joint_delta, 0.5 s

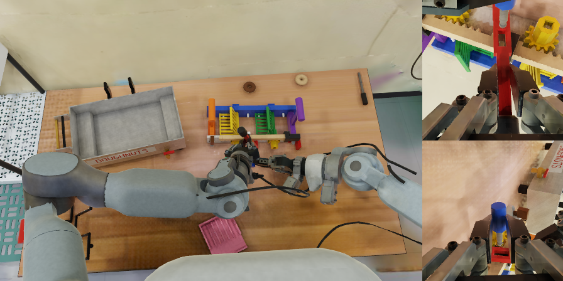R joints -39 23 -31 99 -60 30 12, 397 -119 60, 30 83 -47, 3 49 87, 15. L joints 3 -68 70 -111 77 22 69, 458 -103 91, 70 -30 -65, 5 93 -38, 12. Camera 101 26 965, 38 -2 -92, -6 -100 0

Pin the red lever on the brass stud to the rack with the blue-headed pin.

R536505468487509501503485 L499500497503495496497488
